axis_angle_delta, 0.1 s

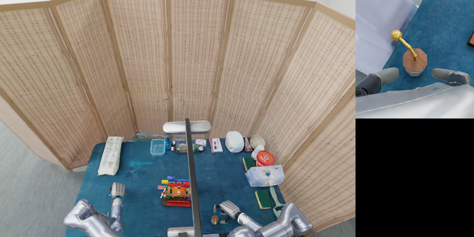R 218 -233 61, -29 60 -75, 90 44 1, 50, tips -14 92 127, -23 138 135, -28 81 85, -45 83 78, -63 85 72. L 365 394 73, 4 29 -95, 100 -7 2, 13, tips -6 95 114, 14 114 144, 16 84 79, 34 90 74, 51 88 66. Camera -97 30 1247, 69 -3 -72, -4 -100 0

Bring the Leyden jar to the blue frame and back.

right position: 0.0 0.0 0.0; rotation: -0.24 0.68 0.69 0.1; gripper: 5.7; thumb: 0.0 0.0 0.0; index: 0.0 0.0 0.0; little: 0.0 0.0 0.0
left position: 0.6 1.4 -1.3; rotation: 0.81 0.36 0.46 3.2; gripper: 0.0; thumb: 0.0 0.0 0.1; index: 0.0 -0.1 0.0
